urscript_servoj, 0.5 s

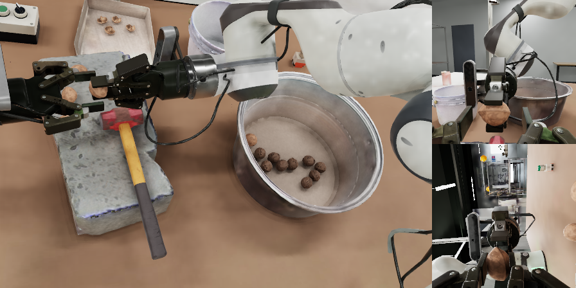R joints 33 32 -5 -111 105 97 -52, 453 19 241, -23 97 0, 0 0 -100, 31. L joints -94 32 58 -137 -146 96 145, 449 23 238, 23 -97 0, -97 -23 0, 66. Camera -18 11 847, 49 -28 -83, -12 -96 25
servoj([0.5783, 0.5632, -0.0789, -1.9291, 1.8306, 1.6974, -0.9124]) # right
rq_move(165) # right
servoj([-1.6411, 0.5548, 1.0069, -2.3928, -2.5499, 1.6834, 2.5341]) # left
rq_move(63) # left

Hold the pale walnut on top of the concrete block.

servoj([0.5786, 0.5611, -0.0789, -1.9334, 1.8306, 1.6974, -0.9124]) # right
rq_move(254) # right
servoj([-1.6228, 0.5675, 1.0018, -2.3773, -2.5457, 1.6772, 2.5246]) # left
rq_move(64) # left
